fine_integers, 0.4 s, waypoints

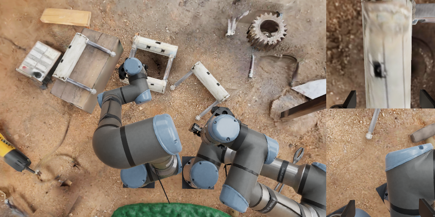R 148 -145 334, 0 0 -100, -49 -87 0, 88. L 482 142 58, 13 -4 -99, 95 -28 14, 87. Camera 64 6 1257, 22 2 -98, 1 -100 -2
14812,-14533,33432,-30371,7977,46,8759,48211,14229,5849,24214,18138,1207,8722

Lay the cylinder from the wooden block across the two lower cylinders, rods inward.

14795,-14526,33423,-30371,7977,51,8760,47203,14667,14600,24201,18125,1272,8739
